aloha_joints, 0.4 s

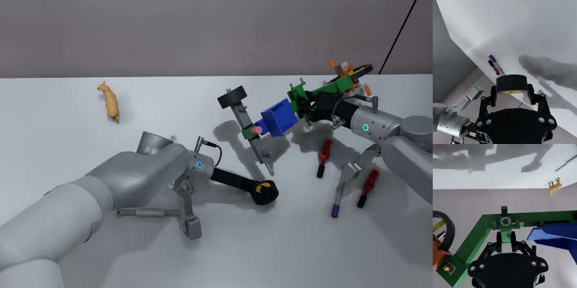R joints 87 39 -108 -70 -78 -11 -11, 651 -101 161, 62 62 -48, -60 77 21, 16. L joints -87 23 124 -58 61 -32 39, 492 -7 66, -3 -82 -58, 53 47 -70, 55. Camera 110 81 1052, 44 0 -90, 1 -100 0
[-1.514, 0.400, 2.170, -1.013, 1.065, -0.557, 0.687, 0.78, 1.523, 0.687, -1.884, -1.215, -1.358, -0.191, -0.196, 0.23]

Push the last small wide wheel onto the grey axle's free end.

[-1.496, 0.384, 2.176, -0.956, 1.084, -0.590, 0.775, 0.62, 1.438, 0.679, -1.875, -1.204, -1.396, -0.019, -0.247, 0.00]
